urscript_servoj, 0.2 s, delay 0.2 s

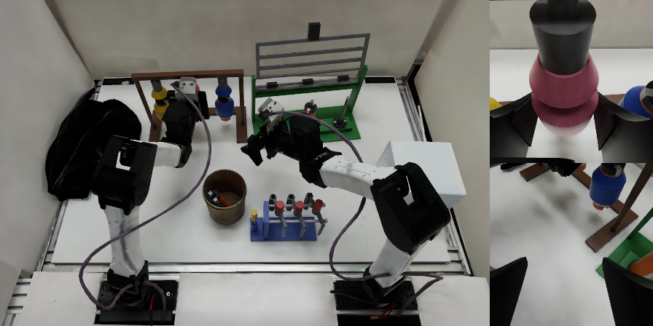R joints 33 98 55 28 -19 -6, 390 4 162, 59 76 -25, 79 -61 1, 84. L joints -15 119 63 53 -11 -2, 560 187 138, 100 -7 -5, -7 -100 1, 60. Camera -178 14 954, 52 1 -85, 0 -100 -2
servoj([0.5683, 1.7189, 0.9578, 0.4854, -0.3352, -0.1024]) # right
rq_move(0) # right
servoj([-0.2664, 2.0734, 1.0936, 0.9226, -0.1938, -0.0287]) # left
rq_move(74) # left

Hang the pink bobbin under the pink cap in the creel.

servoj([-0.2676, 2.1277, 1.0481, 0.9722, -0.1944, -0.0279]) # left
rq_move(199) # left
